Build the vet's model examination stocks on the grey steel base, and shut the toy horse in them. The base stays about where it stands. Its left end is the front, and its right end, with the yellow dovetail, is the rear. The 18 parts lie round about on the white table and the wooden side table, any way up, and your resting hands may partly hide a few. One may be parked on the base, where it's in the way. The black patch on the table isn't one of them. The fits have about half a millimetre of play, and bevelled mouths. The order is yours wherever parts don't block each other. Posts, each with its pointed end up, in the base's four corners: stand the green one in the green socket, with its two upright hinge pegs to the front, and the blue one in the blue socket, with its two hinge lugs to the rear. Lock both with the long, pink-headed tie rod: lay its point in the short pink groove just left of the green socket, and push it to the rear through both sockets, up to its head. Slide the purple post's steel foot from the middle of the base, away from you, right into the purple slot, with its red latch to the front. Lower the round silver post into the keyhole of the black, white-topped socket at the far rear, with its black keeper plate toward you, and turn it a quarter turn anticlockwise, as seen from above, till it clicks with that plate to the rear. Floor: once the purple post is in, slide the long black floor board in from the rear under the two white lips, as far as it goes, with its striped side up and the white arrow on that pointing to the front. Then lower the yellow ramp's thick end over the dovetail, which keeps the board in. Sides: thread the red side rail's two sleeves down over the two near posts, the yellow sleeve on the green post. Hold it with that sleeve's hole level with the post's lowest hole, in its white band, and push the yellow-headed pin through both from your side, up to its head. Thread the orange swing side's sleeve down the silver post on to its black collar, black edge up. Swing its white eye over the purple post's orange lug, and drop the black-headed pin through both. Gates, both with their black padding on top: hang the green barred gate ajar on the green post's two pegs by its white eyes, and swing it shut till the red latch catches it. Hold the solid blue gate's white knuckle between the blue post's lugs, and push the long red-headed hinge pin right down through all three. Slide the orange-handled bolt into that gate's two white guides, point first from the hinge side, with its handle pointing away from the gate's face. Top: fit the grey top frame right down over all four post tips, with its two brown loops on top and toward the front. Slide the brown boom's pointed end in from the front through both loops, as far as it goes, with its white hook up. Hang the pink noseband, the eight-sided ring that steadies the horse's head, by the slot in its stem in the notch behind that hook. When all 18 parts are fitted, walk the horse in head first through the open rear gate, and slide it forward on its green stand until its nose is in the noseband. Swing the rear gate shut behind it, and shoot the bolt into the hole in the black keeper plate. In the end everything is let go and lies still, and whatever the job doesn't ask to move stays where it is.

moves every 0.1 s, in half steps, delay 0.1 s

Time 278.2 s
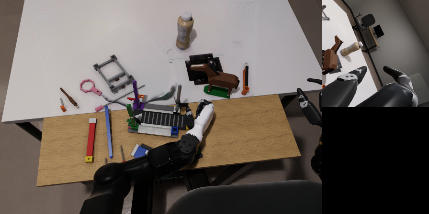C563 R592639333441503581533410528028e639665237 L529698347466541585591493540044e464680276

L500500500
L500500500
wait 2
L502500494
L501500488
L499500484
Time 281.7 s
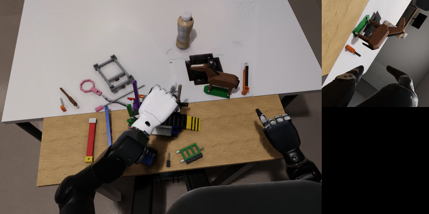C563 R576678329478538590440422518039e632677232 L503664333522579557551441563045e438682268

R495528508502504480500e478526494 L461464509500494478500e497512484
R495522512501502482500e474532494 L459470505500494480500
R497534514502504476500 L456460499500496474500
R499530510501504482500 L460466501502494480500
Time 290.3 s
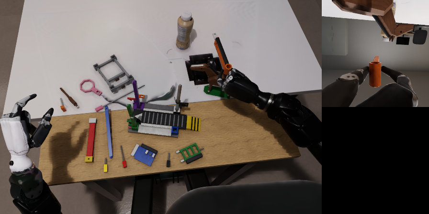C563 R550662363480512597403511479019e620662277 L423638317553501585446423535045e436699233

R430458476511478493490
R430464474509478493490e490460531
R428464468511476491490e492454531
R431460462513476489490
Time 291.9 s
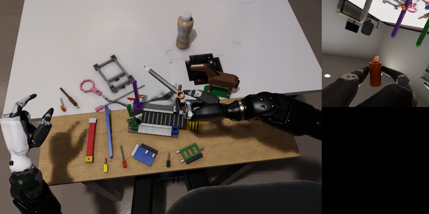C563 R511649331433511574435541436019e614636292 L423638317553501585446423535045e436699233

R482508469502492494490e493468508
R483510467502492494490e493464508
R486502473502492494490
R489498481502494496490
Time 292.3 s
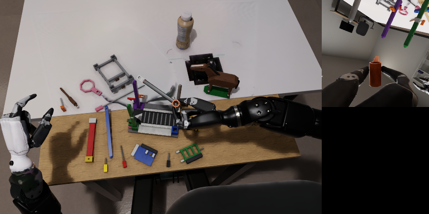C563 R508651325430514570440544433019e613632293 L423638317553501585446423535045e436699233

R489502483502494496490
R489504483e494476506
R491504483e494472506
R491500483502494498490
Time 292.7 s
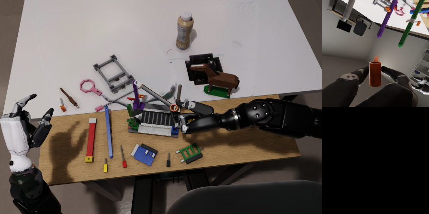C563 R507653322429515569442545432019e612629293 L423638317553501585446423535045e436699233

R491498487502494498490
R495498492
R496498494
R496498494
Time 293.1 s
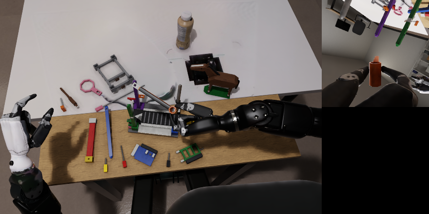C563 R506653322429515569443545431019e612628294 L423638317553501585446423535045e436699233

R496498494
R496500496
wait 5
L508496507494514504500
L513492513488528505500
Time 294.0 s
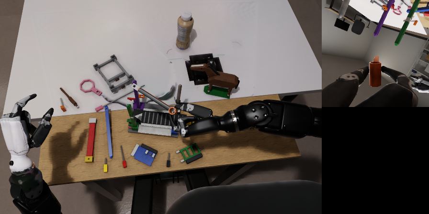C563 R506653321428515568444546431019e611628294 L423638317558504581449424540045e431697234

L517486519485532511500
L523484520485530513500
L532484521485530515479
L538486521485530515479
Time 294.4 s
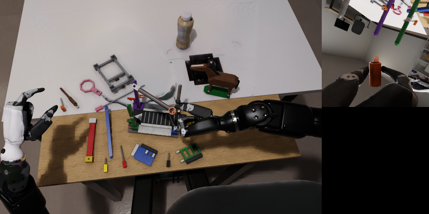C563 R506653321428515568444546431019e611628294 L429636321574517565466427558034e421690237

L546488522485530517491e448452530
L552490522484528519500e453450534
L560494525484526523500
L568494525486524523500
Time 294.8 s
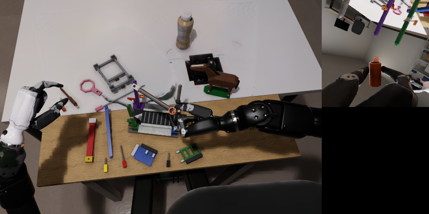C563 R506653321428515568444546431019e611628294 L440636325582534547488431571028e414683243

L547494518493516515500
L549494514495516516500
L561502517492518521500
L551498514497514518500
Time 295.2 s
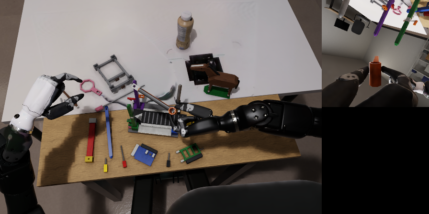C563 R506653321428515568444546431019e611628294 L451636328582546535505434575028e412677251

L551494510496516520500
L560500507492520525500
L568498503494522530500
L564494499496522532500
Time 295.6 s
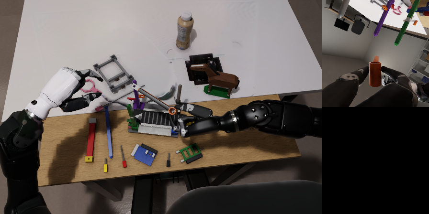C563 R506653321428515568444546431019e611628294 L461637329578559523523439576028e412671258

L559494493496522532500
L553490486496522530500
L557492484492522529500
L565496485490522527500e500434546
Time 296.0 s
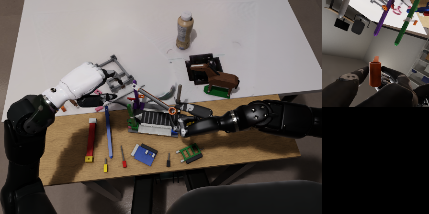C563 R506653321428515568444546431019e611628294 L472637327565575509546451574028e412661267

L575498486488518525500e506434547
L567504491488512525500
L559502491490512521500
L553502492493508515500
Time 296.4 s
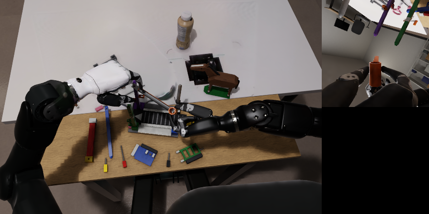C563 R506653321428515568444546431019e611628294 L485638325552585494561468573028e414651275

L545502493493506511500e508458523
L537502493495504510500e499456516
L524502496497502510500
L518500497497502508500
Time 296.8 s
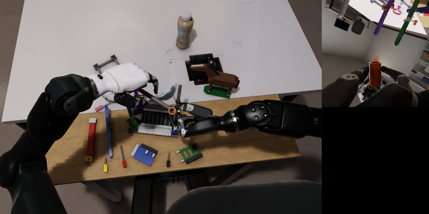C563 R506653321428515568444546431019e611628294 L491639324547588490564474572028e417646279

L518502497498502506500
L518502497498500506500e501472508
L518502497496500506500e497470508
L514502497498502506500
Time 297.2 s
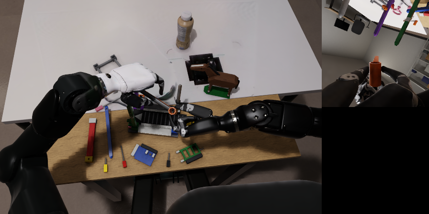C563 R506653321428515568444546431019e611628294 L495640323543589487566479572028e418642281

L510498499
L506500498
Le498488502
Le498488502
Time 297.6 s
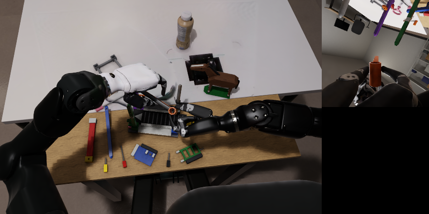C563 R506653321428515568444546431019e611628294 L496640323542590487567479571028e418640282

hold
hold
hold
hold
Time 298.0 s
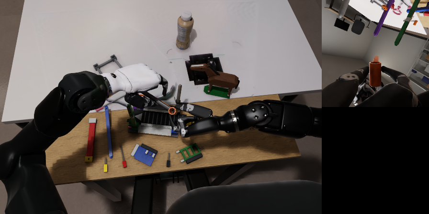C563 R506653321428515568444546431019e611628294 L496640323542590487567479572028e417640281

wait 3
L506512496
L510522495
L510528495500502502500
L506520494
L508516495
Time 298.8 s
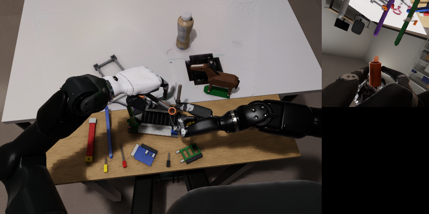C563 R506653321428515568444546431019e611628294 L497644323541590487567480572028e417641281

L508514497
L510518497
L510516497
L510514497
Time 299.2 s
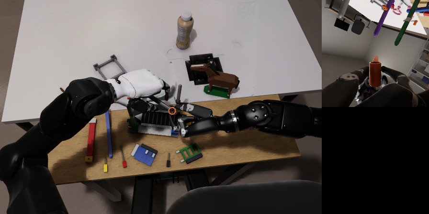C563 R506653321428515568444546431019e611628294 L498646322541590487567480572028e418643281

L508514497
L506510498500502500473
L504506498500502500473
L504502498500500500492
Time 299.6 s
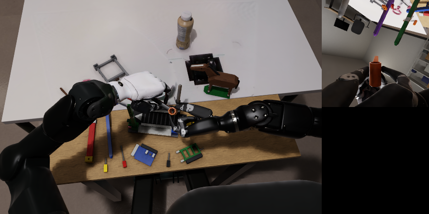C563 R506653321428515568444545431019e611628294 L499647322541590487567480572012e418644281

L504502498500500500492
L502502498500500500492
L502504498
hold
hold
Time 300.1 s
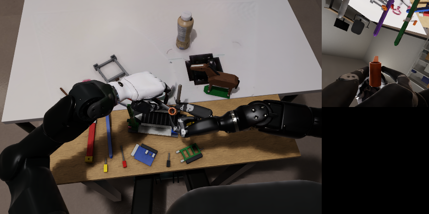C563 R506653321428515568444546431019e611628294 L499648322541590487567480572012e418644281

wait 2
R500498500500500500525
R500498500500500500525
R500498500500500500516
R500500500500500500505
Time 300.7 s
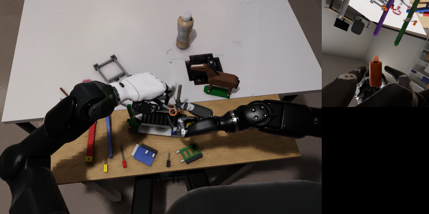C563 R506653321428515568444546431033e611628294 L500648322541590487567480571012e418644281

hold
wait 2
R507490487
R516480475
R520472470
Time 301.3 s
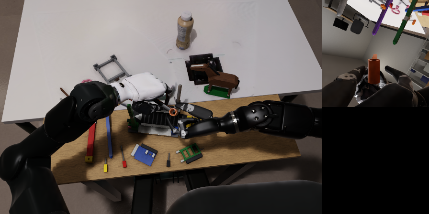C563 R506651318427515567445545430033e612626293 L500648322541590487567480571012e419644281

R522472474
R515482485e513468489
R508492497e506476494
R504498502
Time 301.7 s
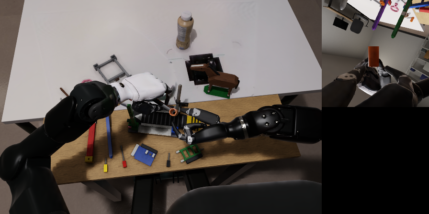C563 R509648315428515567445546431033e615623291 L500648322541590487567480571012e419644281

hold
hold
hold
R494476498487504509500
R490454497477506518500
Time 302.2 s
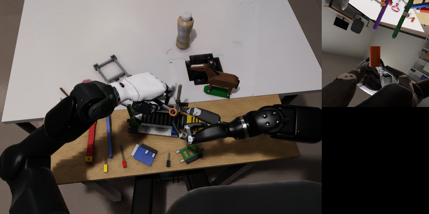C563 R509647314428517568443541429033e615622291 L500648322541590487567480571012e419644281

R488440497476504524500
R490440499476504524500
R494444502476504524500
R498446502476504524500
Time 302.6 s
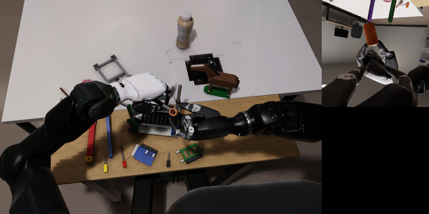C563 R507635313427517566436517425033e616621291 L500648322541590487567480571011e419644282

R502450504474502524500 L518498501486502501492
R504454506474502526500 L536500501474504504492
R507458509476504526500 L548496508469502506492
R509464509476504526500 L551490512467498505492
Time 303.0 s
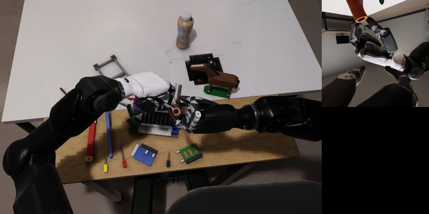C563 R507624314425516565434488426033e617623290 L505648323539587471567495574011e425640286

R515470513476504526500 L546486530471490506492e551446536
R517474517474504526500 L543484541473484506492e550440534
R522482524474506526500 L524488552479478508492
R526486526476508526500 L516492551481476509492
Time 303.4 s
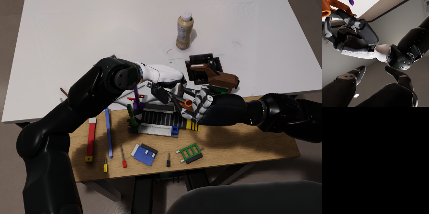C563 R510618317425513565436464433033e619628289 L511647331541582460557511581011e434632292

R532492529476510526500 L502502548481476511492
R534494531476510528500e509564485 L492506550483474511492e523450512
R536496527476510528500e507572483 L486516555489470511492e506410502
R536500527474510528500 L479522565497468514492
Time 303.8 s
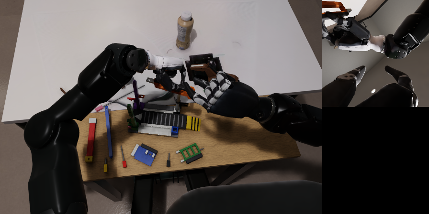C563 R516614322427509568440445442033e620635286 L513650338544578455545524586011e439624294

R536504523474510526500 L464530571506466521492
R537498517478508526500e504566478 L471534566509470517492e528428498
R525502510485504517500e497562484 L479526542507482515492
R527506508482504521500 L488508519505492508492
